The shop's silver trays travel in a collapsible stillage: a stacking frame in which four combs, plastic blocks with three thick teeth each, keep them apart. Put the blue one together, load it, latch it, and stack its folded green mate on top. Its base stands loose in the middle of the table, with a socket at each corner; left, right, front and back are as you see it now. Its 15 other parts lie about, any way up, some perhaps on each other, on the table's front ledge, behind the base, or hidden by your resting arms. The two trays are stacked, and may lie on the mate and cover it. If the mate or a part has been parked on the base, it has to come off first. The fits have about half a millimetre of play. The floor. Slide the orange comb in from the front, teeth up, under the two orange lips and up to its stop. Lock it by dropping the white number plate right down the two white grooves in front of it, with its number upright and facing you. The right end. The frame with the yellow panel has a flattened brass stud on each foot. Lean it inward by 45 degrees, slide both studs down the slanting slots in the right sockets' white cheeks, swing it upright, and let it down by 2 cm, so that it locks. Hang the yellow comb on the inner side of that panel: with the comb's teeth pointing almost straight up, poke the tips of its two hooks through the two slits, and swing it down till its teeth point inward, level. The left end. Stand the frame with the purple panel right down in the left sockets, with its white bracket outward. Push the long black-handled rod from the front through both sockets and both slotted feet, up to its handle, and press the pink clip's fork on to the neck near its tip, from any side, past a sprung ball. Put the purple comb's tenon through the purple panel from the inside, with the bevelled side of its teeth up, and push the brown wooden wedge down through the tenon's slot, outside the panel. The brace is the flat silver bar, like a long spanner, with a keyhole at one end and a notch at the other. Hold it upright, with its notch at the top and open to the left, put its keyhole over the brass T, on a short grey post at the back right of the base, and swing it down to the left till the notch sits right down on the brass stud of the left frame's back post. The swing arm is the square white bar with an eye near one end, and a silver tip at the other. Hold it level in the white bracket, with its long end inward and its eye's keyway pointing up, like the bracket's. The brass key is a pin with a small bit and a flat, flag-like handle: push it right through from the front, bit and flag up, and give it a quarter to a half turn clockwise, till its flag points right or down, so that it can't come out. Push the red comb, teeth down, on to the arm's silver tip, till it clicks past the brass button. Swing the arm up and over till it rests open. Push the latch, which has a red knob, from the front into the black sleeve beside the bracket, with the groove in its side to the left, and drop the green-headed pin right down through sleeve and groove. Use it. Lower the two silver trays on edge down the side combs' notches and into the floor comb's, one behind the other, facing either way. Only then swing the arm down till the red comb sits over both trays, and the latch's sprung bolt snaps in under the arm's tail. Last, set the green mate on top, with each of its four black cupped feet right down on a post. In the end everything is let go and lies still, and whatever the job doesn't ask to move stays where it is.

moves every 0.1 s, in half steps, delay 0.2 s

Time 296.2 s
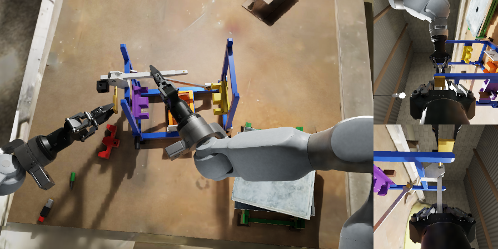C571 R478713362446503584496400501012e584649287 L456711331583501555500600499030e369660216

L499500506
L495500511
L490500515
L489502513498500500490
L493502509
L496502504
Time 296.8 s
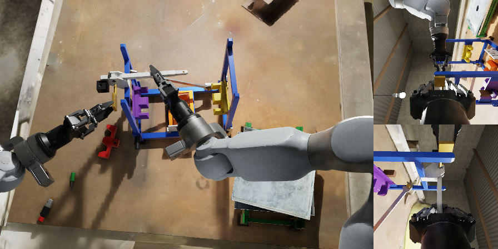C571 R478713362446503584496400501012e584649287 L455711333583501555500600499030e369660217

hold
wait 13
L498500504
L499500508
L499500512
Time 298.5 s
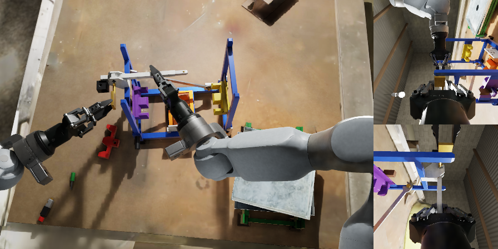C571 R478713362446503584496400501012e584649287 L454711334583501555500600498030e369660218

L499500512
L497500512
L497500512
L499500506
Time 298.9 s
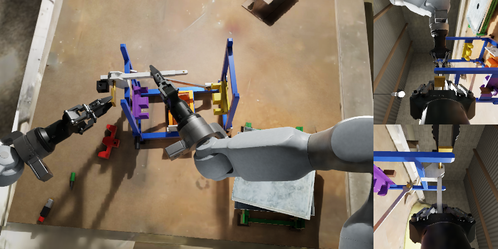C571 R478713362446503584496400501012e584649287 L454711337583501555500600498030e369661220

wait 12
L500500504
L501500510
L500500514498502500490
L500498514
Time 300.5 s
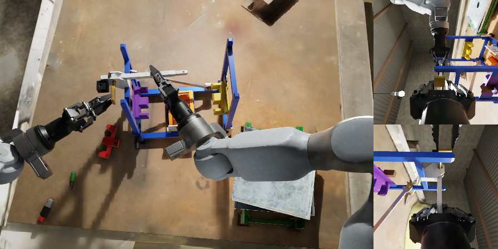C571 R478713362446503584496400501012e584649287 L454711338583501555500600498030e369661221

L500500514
L500500514
L500500514
L500500514
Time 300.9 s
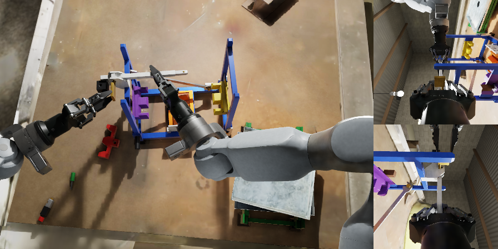C571 R478713362446503584496400501012e584649287 L454711340584502555499600497030e370661223

L500500514
L500500514
L501500510
L500500504
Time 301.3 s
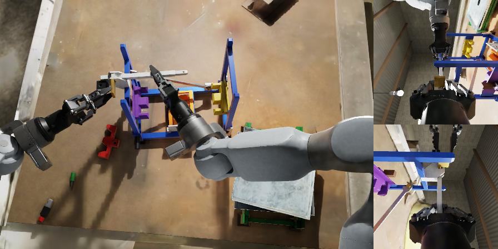C571 R478713362446503584496400501012e584649287 L454711343584502554500600497030e370662225

hold
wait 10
L502498500500502514490
L504498500499502528490
L504498500500500534490
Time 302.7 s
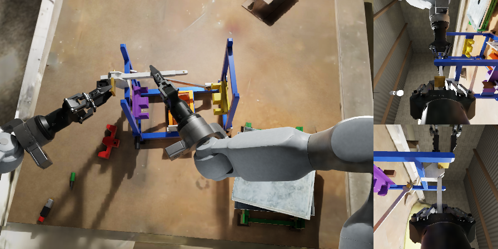C571 R478713362446503584496400501012e584649287 L454711344584504554498600497030e370662225

L504498500500500536490
L504498500498500538490
L504498500498500536490
L504498498498500536490
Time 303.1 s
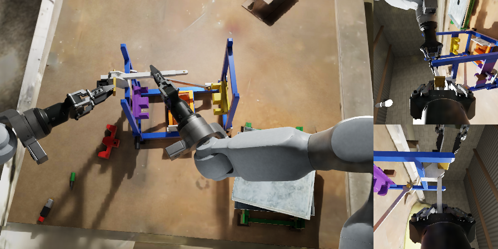C571 R478713362447503584496400501012e584649287 L454711344581525553472596496030e369661220

L504498500500500536490
L504498500500500536490
L504498500498500536490
L504496502498500536490
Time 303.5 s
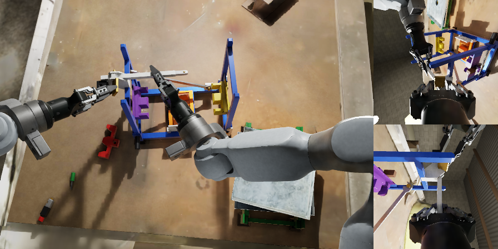C571 R478713362446503584496400501012e584649287 L455711344572545553450587495030e369662218

L504498502500500536490
L506498501500500538490
L506498501498500536490
L504496502498502536490
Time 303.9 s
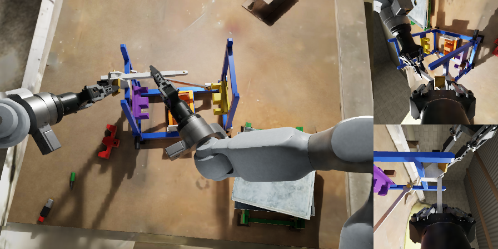C571 R478713362446503584496400501012e584649287 L455711343555566552426567494030e370662224

L504496502500502536490
L506498501500500536490
L506498501500500534490
L506496501500500534490
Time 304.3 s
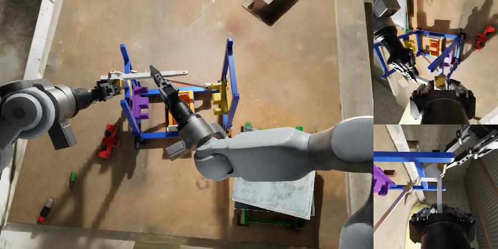C571 R478713362446503584496400501012e584649287 L455712343537578550412547493030e372661234

L506496501500500536490
L506498501500502536490
L506496501498502534490
L506496501498502534490
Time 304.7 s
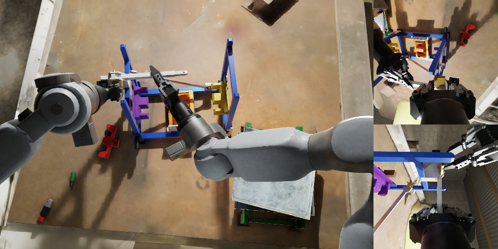C571 R478713362446503584496400501012e584649287 L455712343512586549402518492030e378657250

L506498503500500536490
L506498503500500536490e552442563
L506498503500502534490e560400551
L504498504500502536490
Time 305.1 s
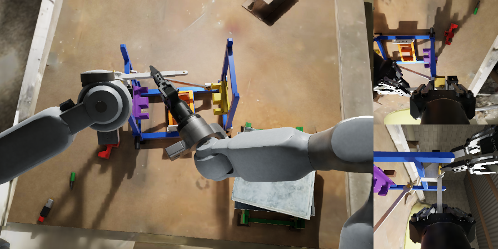C571 R478713362446503584496400501012e584649287 L456713343488587547401490492030e387651264

L504498504498502536490
L504496504498502520490e555430522
L504494504e516472502
L504496502
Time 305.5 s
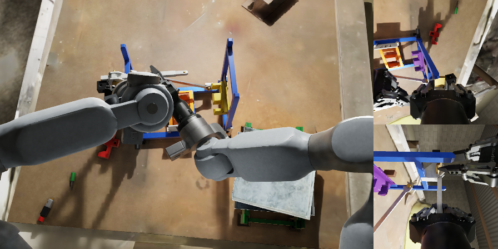C571 R478713362446503584496400501012e584649287 L456713343468583546406467493030e400633273

L504496502
L504496504
L504496504
L504496502
L504496502
L504496504
L504496504
L504496502
L504496502
L504496504
L504496504502500500520
L504496502502500500520
L504496502502500500517
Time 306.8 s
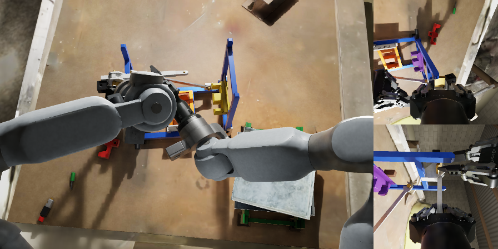C571 R479713362446503584496400501012e584649287 L456713343466582546407465494030e402629274

L498500500502500500506
hold
hold
hold
